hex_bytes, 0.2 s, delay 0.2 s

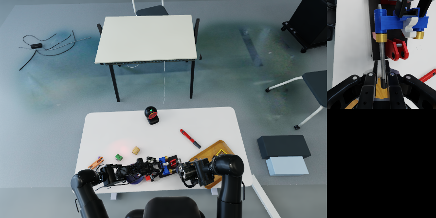R 72 1172 229, -15 96 23, -26 -26 93, 15. L -36 1188 257, 82 51 26, 30 1 -95, 39. Camera 1292, -2 87 49, 100 2 0

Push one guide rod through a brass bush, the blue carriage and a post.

5FA83C8FC8778BA766FFF8008008008008008009D8
